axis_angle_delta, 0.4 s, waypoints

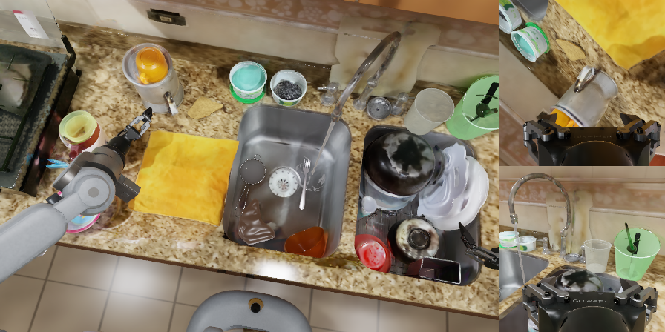R 418 -474 423, 90 34 -29, 36 -93 2, 102. L 541 385 417, 83 2 -56, -41 70 -58, 101. Camera 162 33 1265, 33 5 -94, 16 -99 0

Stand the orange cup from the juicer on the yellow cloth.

left position: 6.9 0.3 -1.7; rotation: 0.88 -0.46 -0.15 27.4; gripper: 10.2
